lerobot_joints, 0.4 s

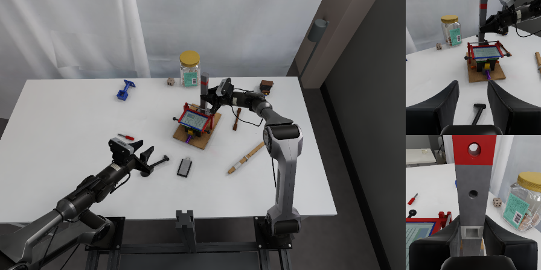R joints -10 131 -91 -86 -56 58, 516 -58 150, 39 88 -28, 91 -41 0, 24. L joints -23 53 -15 8 -10 -7, 246 149 197, 79 -48 -38, -52 -86 0, 39. Camera -142 -38 951, 50 -1 -87, -1 -100 1
{"right_j1.pos": -10.4, "right_j2.pos": 131.1, "right_j3.pos": -90.6, "right_j4.pos": -86.4, "right_j5.pos": -56.1, "right_j6.pos": 57.7, "right_grip.pos": 24, "left_j1.pos": -22.7, "left_j2.pos": 53.1, "left_j3.pos": -15.4, "left_j4.pos": 7.6, "left_j5.pos": -10.1, "left_j6.pos": -7.4, "left_grip.pos": 39}

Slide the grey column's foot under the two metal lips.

{"right_j1.pos": -10.5, "right_j2.pos": 130.8, "right_j3.pos": -90.0, "right_j4.pos": -86.2, "right_j5.pos": -56.1, "right_j6.pos": 57.2, "right_grip.pos": 0, "left_j1.pos": -22.7, "left_j2.pos": 53.1, "left_j3.pos": -15.4, "left_j4.pos": 7.6, "left_j5.pos": -10.1, "left_j6.pos": -7.4, "left_grip.pos": 40}
